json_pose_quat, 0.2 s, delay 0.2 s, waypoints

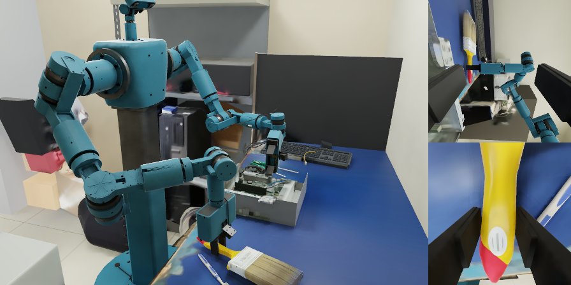R 480 -357 30, 3 3 -100, -25 -97 -4, 32. L 566 -57 195, 6 -100 -4, 0 -4 100, 72. Camera 753 -1146 671, -32 88 -34, 94 34 0
{"right": {"position": [0.480, -0.357, 0.030], "rotation": [0.019, -0.992, 0.125, -0.013], "gripper": 0.032}, "left": {"position": [0.566, -0.057, 0.195], "rotation": [0.691, 0.722, 0.020, 0.023], "gripper": 0.072}}

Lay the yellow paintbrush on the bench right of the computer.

{"right": {"position": [0.480, -0.358, 0.025], "rotation": [0.018, -0.992, 0.124, -0.011], "gripper": 0.045}, "left": {"position": [0.565, -0.056, 0.196], "rotation": [0.691, 0.722, 0.021, 0.020]}}
